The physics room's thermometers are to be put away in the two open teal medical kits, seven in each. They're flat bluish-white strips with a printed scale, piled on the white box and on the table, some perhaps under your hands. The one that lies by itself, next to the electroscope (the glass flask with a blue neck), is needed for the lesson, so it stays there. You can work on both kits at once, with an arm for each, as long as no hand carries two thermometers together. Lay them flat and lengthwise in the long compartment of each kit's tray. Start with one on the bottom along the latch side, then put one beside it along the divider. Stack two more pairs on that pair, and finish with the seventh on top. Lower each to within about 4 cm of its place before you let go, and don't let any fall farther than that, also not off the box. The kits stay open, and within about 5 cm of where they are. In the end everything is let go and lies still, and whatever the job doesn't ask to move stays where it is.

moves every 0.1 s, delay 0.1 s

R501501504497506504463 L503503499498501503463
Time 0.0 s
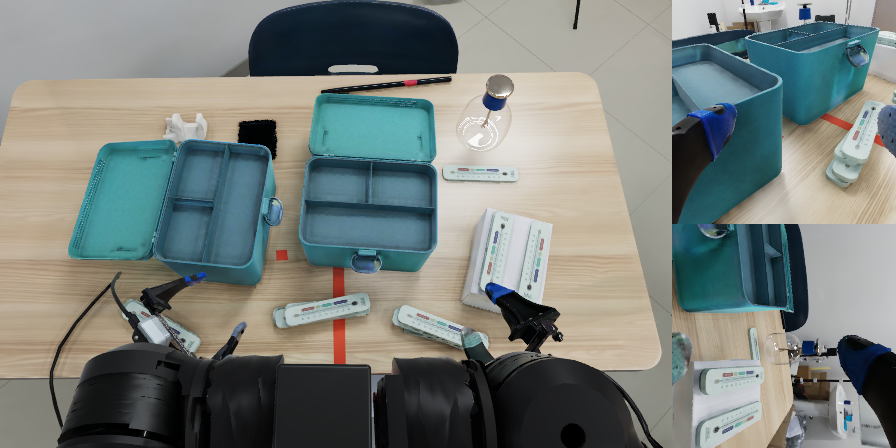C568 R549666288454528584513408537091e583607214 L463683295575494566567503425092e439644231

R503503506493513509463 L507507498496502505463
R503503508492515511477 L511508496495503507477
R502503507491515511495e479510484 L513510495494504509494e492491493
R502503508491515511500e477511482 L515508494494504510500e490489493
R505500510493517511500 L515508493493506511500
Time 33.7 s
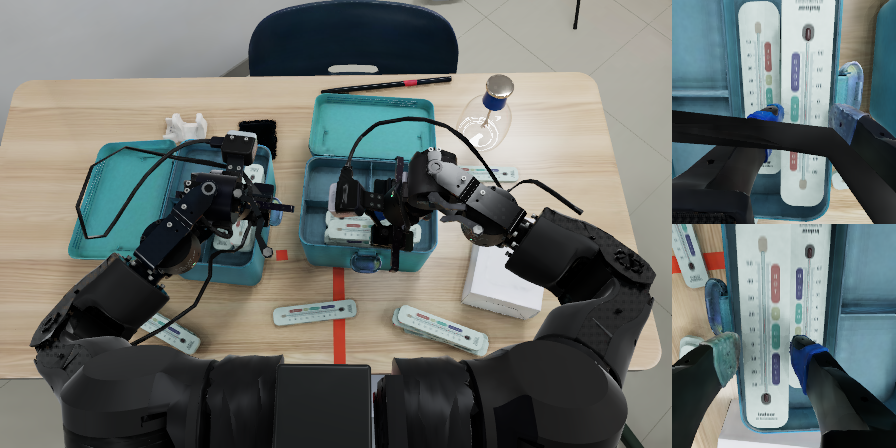C568 R518682320473596507508495600030e575628284 L468683332501592538599504488030e433639271

R497501500 L500501502
Le504504499
Le504504499
hold
hold
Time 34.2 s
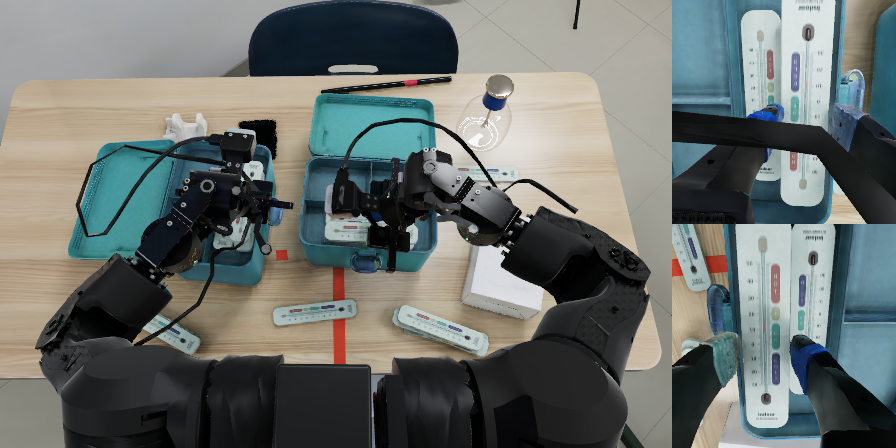C568 R517682320473596506507496600030e574628284 L468683334501592539599503488030e434639271

hold
R500500500500499500514 L500499501500499500514
R500500500500499500510 L500500500500499500510
R500500501500500500505 L500500500500500500505
hold
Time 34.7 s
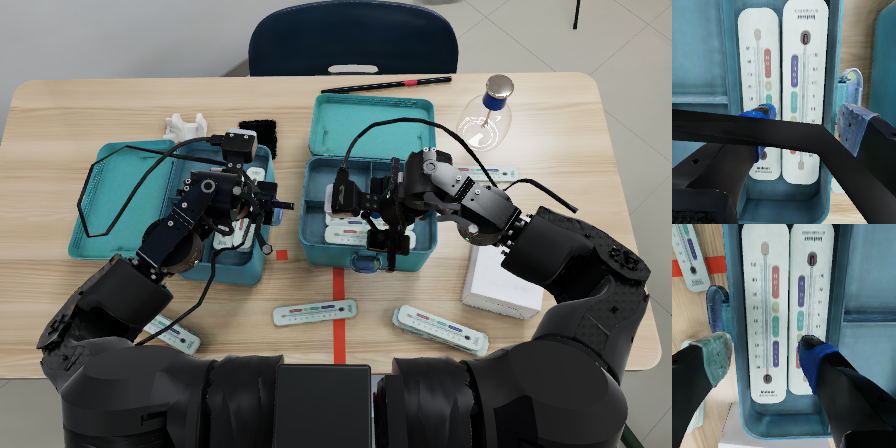C568 R517682320473596506508496600041e574628284 L468683333502592538599503488040e434639271

hold
hold
R503497496 L504492494500504500500
R506494492 L509485487500508500500
R509492485500502500514 L512484483501515499515
R513492481499504499514 L513487480501519499515
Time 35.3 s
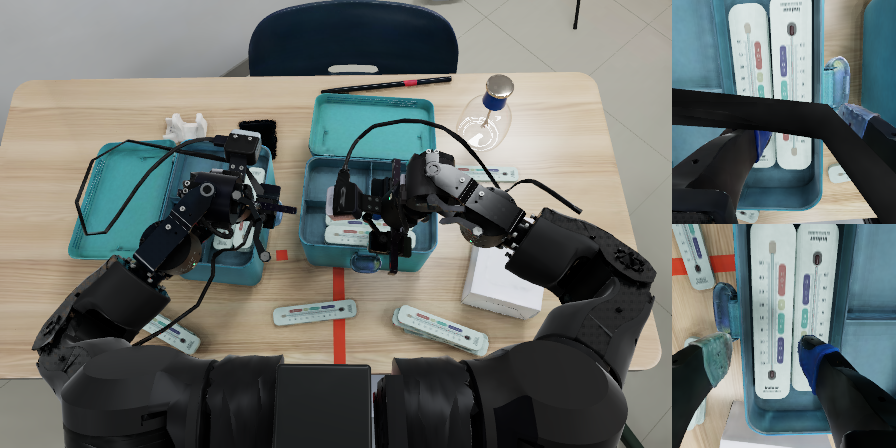C568 R518681319473596507507495600044e576628283 L471680331505592538598503481043e433639270

R513495474498504500508 L513494476500519500508
R514498473499505500500 L514498475499519500500
R515502471499505500500 L514504474499519499500
R514504471499505500500 L514507476500520499500e489491494
R515507472498505500500 L514511475499520499500e490492495
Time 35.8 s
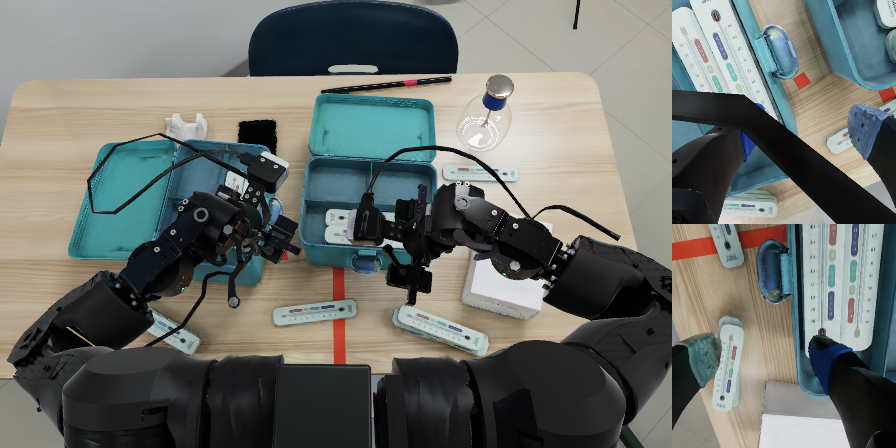C568 R525679307474596507516497599054e584625275 L478678320519592535586502449054e429637266

R514509472498505500500 L512512477499520500500
R516511474499505499500 L512512479500519499500
R516512474498505500500 L512516477499519499500
R518514475498505500500 L511517479500519500500
R520516477498505499500 L511518480500519500500
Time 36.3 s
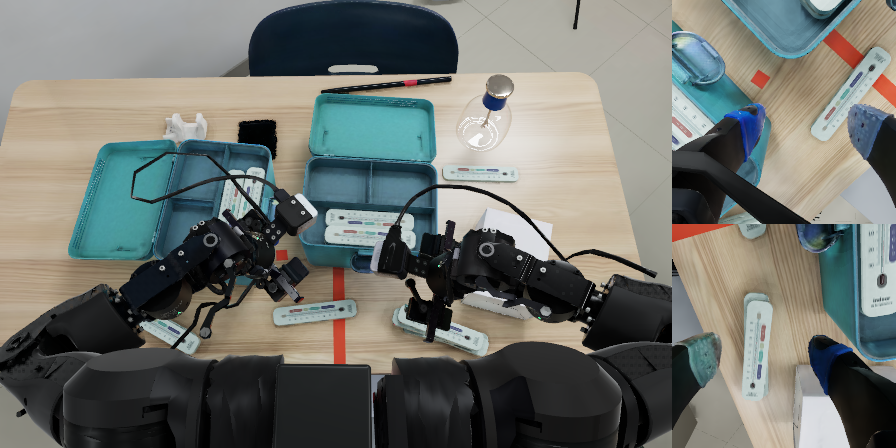C568 R532683297474596510525497597054e591620265 L486684309532591526562501421054e426635264

R521517480497505499500 L510520481499519500500
R522518483497505499500 L510521481499518499500
R524519487498506499500 L510521483500518499500
R525520490498506499500 L510522483499519499500
R517518493498503499500e500502491 L510520485499518499500
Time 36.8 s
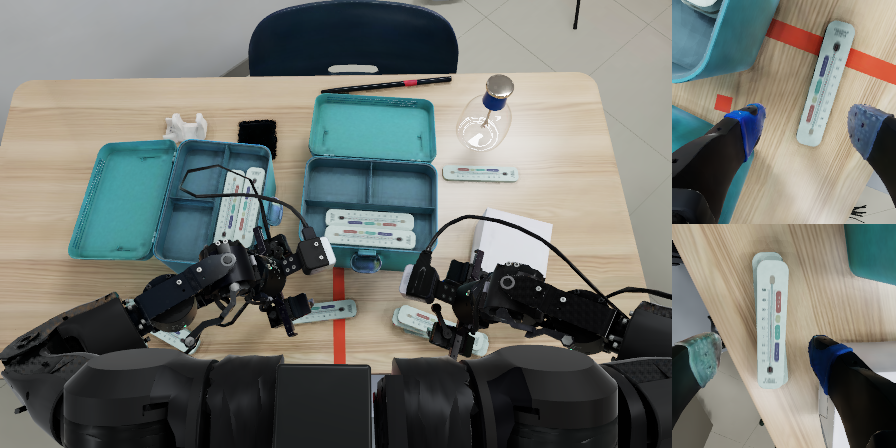C568 R542691290474596510534499594054e594615258 L491694300540591514531501405054e427636263

R509515495e498507494 L508517489500515499500
R502510499 L507513493500511499500
R499508499 L504511497500506500500
R500507498 L503510500
R500506497 L501509500
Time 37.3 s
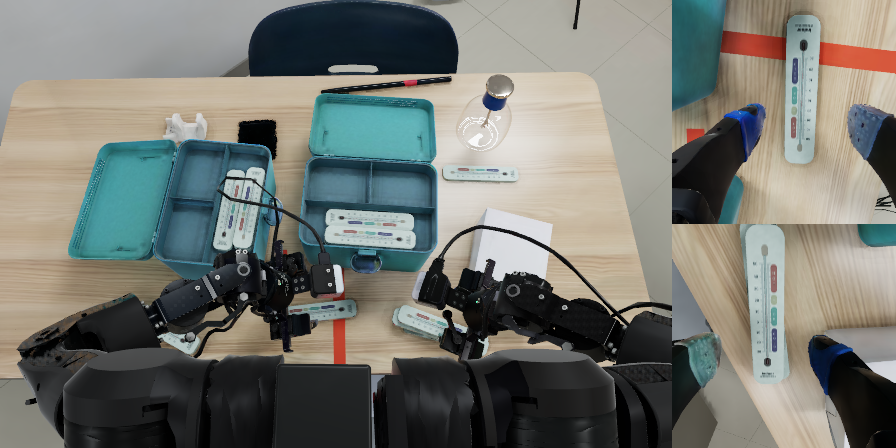C568 R546697289476597510536499593054e594616256 L494702296542591505512500401054e430638265

R500505497 L501508499
R499505497 L501507499
R500505497 L502507499
R500505497 L501508498
R500504497 L501506497
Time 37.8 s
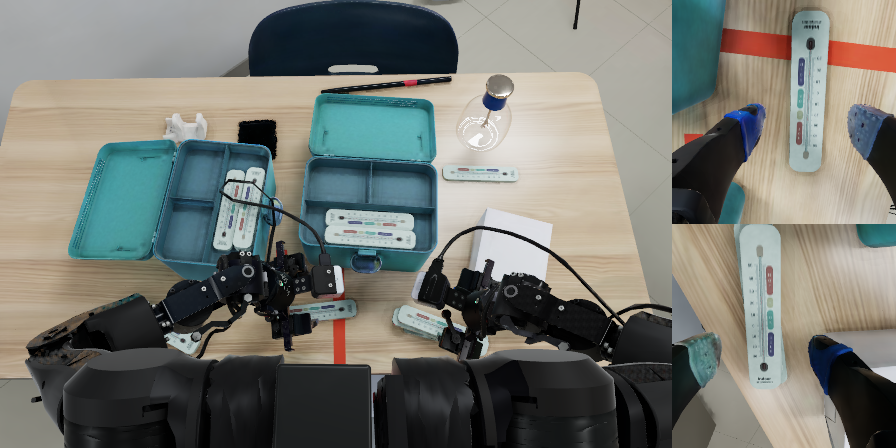C568 R546699290476597511537498593054e594617256 L494705297542591506512501401054e431639265

R499502497 L501503498
R500501497 L502500498
R500501497
R500501497
R500501498
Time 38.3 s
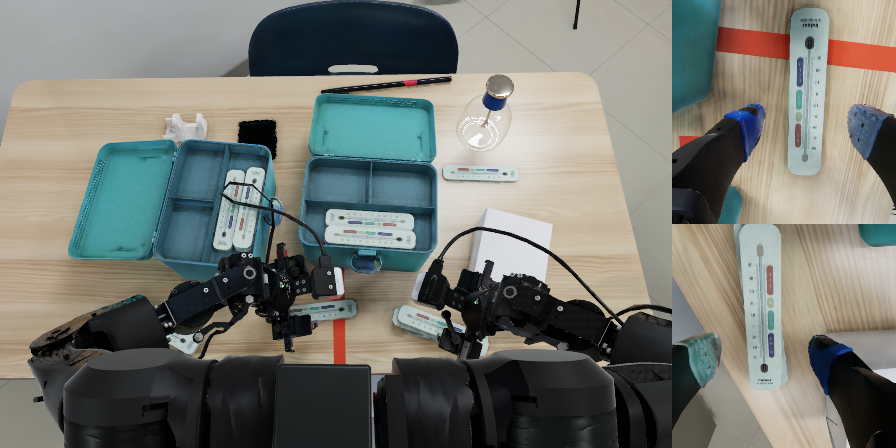C568 R546700290476597511537499593054e594618256 L494706297542591505512500401054e432640265

hold
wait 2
R499509499 L501509499
R497517498 L501517498
R497519497 L500522497
R498518498 L501520497
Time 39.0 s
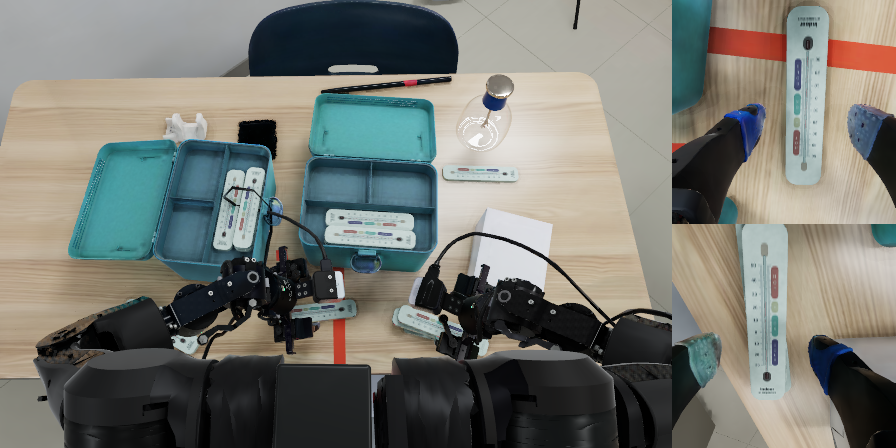C568 R546704289476597510536499593054e593620257 L495710296543590505511500401054e433641265

R500514500 L501516498
R500511500 L500512499
R500506500 L500506500
R500502499e498504496 L500502500
R500500500500500500464 L500501500501500500464
